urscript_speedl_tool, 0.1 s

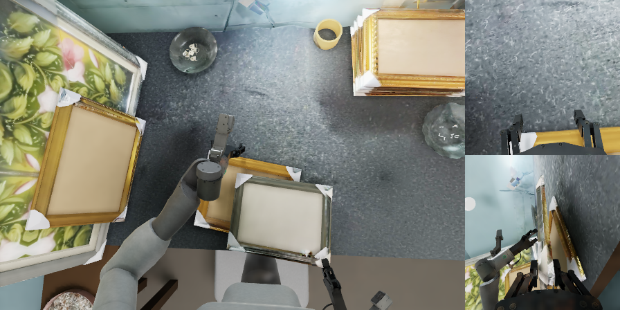R 182 789 -207, -26 15 95, 1 99 -15, 20. L -99 817 149, 11 85 51, 98 1 -21, 71. Camera 880, -11 99 13, 99 11 0

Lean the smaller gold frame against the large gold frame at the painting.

speedl(in_tool([0.127, 0.000, -0.040, 0.03, 0.19, 0.06]), a=5) # right
rq_move(255) # right
speedl(in_tool([0.000, 0.000, 0.000, 0.00, 0.00, 0.00]), a=5) # left
rq_move(0) # left
